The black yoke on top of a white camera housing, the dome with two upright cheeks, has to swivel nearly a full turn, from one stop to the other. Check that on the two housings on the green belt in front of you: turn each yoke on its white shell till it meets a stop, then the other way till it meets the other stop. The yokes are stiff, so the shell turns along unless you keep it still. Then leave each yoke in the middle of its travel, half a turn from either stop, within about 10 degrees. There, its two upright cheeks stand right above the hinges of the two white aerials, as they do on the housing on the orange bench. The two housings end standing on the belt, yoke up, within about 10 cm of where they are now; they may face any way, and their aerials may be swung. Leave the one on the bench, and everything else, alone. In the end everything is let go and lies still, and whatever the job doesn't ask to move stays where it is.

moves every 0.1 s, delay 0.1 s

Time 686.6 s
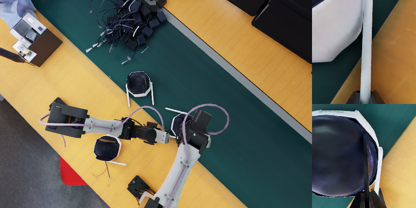C583 R531717243502600499479500402003 L508745242568573489481502402007

R495506501500511502498 L502499497
R495506501500511502498 L501499497
R495506501500511502498 L502499497
R495506501500511502498 L502499497
R495506501500511502498 L502499497
R495506501500511502498 L502498497
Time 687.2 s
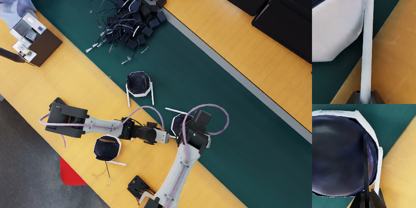C583 R531717243502600499479500402003 L508745242568573489482502402008

R495506501500511502498 L502499497
R495506501500511502498 L502498497
R495506501500511502498 L502499498
R495506501500511502498 L502499498
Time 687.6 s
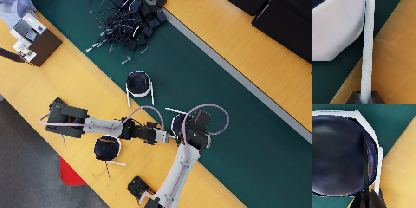C583 R531717243502600499479500402003 L508745242568573489483501401008

R495506501500511502498 L502499498
R495506501500511502498 L502499498
R495506501500511502498 L501499498
R495506501500511502498 L502498498
R495506501500511502498 L501499498
R495506501500511502498 L502499498
R497506500500496502498 L502499498
R499506500500481502498 L501498498
R504506500500458502498 L501499498
R509506501499438502497 L501499502
R515506503499425502497 L502500505
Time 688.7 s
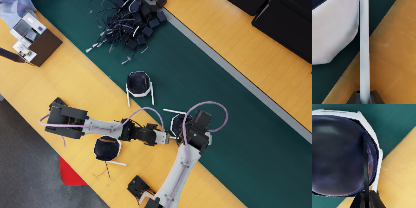C583 R533717242502600500506500400003 L508744240568573488484499401007

R516505506498418503498 L501500505
R515505510498414503498 L502500505
R513505513497412502498 L501500505
R509506516497412502498 L501500504
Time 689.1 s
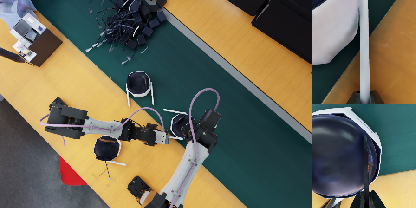C583 R539717245502600501566500425003 L508744240568573488484499401007

R506506518497412502498
R502506519497412502497
R498506520497411502498
R492506520497411500498
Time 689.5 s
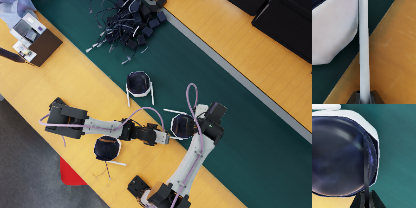C583 R543717252500600503600500497003 L508744240568573488482500402007

R488507520497411500498
R484507518498411499498
R482507516497411499498
R481508512498420499498
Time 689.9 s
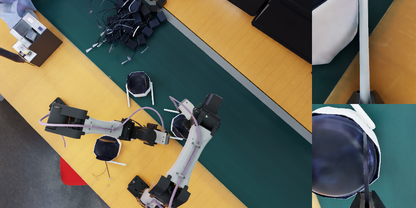C583 R539717260499600503561498579003 L508744240568573488481501402007

R481508509498430499498
R484508505498447499498
R486508502498461500498
R491508500498476500520
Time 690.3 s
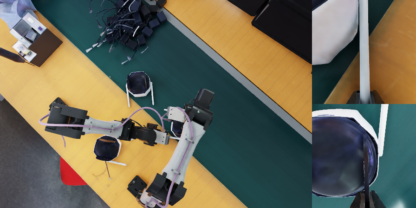C583 R534717262499600502513498599003 L508744240568573488481501402007

R494508499498486500520
R496505499498492500514
R496500500499495500500
R496497500499497500500
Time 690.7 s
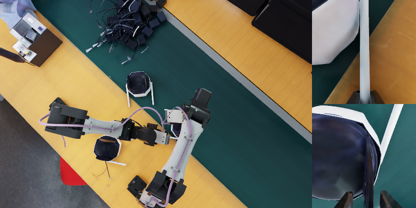C583 R534720262499600501499499600021 L508744240568572487481500402007

R495497499
R496488500502513499524
R496479500505528499524
R498468498509552499512
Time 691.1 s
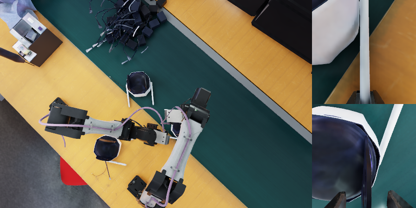C583 R533720262499600501502499600039 L508744240568572487481500402007

R500456497513569498500
R500459490514581500500
R501469485513586502500
R501483474511590506500
